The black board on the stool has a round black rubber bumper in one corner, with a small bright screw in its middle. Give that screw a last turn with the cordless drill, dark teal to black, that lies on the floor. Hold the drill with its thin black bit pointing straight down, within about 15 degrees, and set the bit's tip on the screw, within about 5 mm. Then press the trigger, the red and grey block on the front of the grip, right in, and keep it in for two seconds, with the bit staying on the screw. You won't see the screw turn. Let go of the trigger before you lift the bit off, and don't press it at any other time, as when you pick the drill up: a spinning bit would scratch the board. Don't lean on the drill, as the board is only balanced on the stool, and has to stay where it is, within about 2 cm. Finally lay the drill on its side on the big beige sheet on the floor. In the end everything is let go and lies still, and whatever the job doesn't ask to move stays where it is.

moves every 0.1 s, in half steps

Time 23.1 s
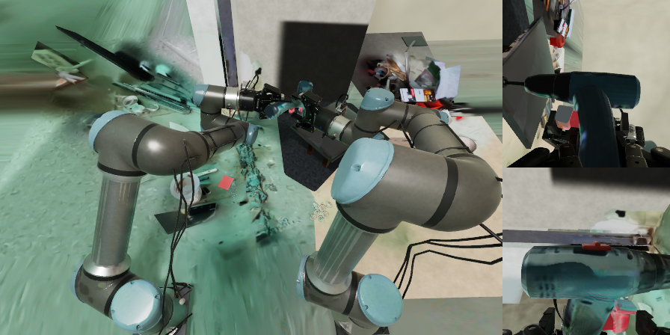C555 R532664433428509569507600494087 L532661427599511492511401505042

hold
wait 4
R500500500500500500491 L500502500
R501500498500500500491
R502500496500500500485
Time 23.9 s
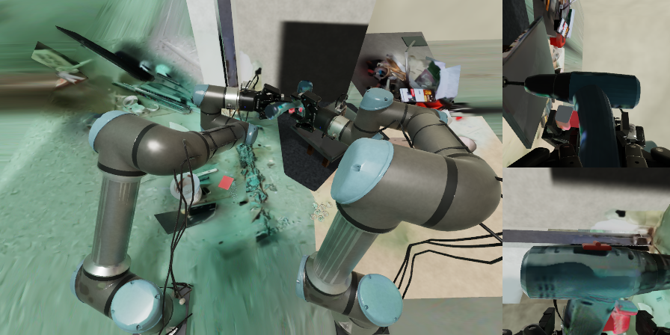C555 R532664433428509569507600494087 L532661427599511492511401505042

R504500496500500500485
R504500496500500500484
R504498496500500500488
R503498495500500500460
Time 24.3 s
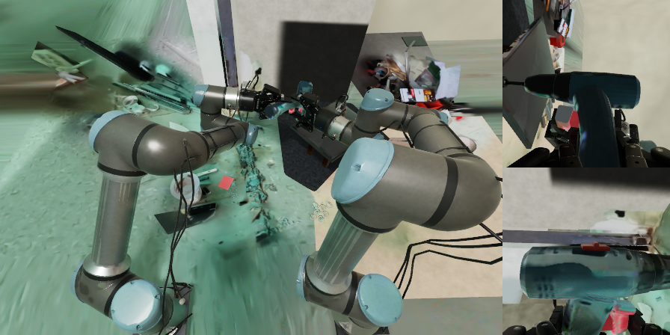C555 R533664433428509569506600494071 L532661427599511492511401505042

R502498496500500500460
R502496496500500500460
R499498497500500500460
R499498497500500500460
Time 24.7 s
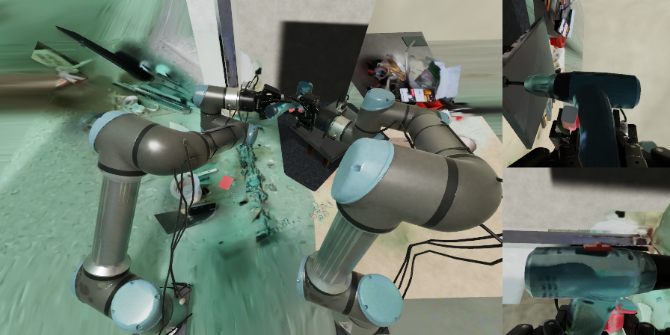C555 R533664433428509569507600494063 L531661427599511493511401505042

R499498497500500500460
R499498497500500500460
hold
hold
